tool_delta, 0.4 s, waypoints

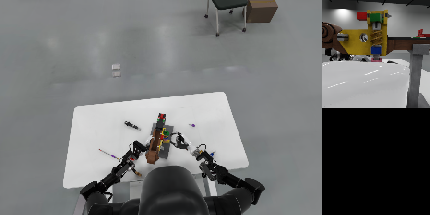R 38 1062 389, -98 -19 8, 8 -1 100, 36, tips -59 130 185, -67 183 196, -55 135 143, -77 133 138, -98 136 136. L -15 1114 396, 100 1 -1, 1 -1 100, 10, tips 23 140 189, 29 170 200, 30 137 150, 52 135 148, 72 138 148. Camera 1229, -2 87 50, 100 2 0

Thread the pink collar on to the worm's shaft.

R497500505500500500498t500501500i500499500 L502500499500500500490t500499500i500500500
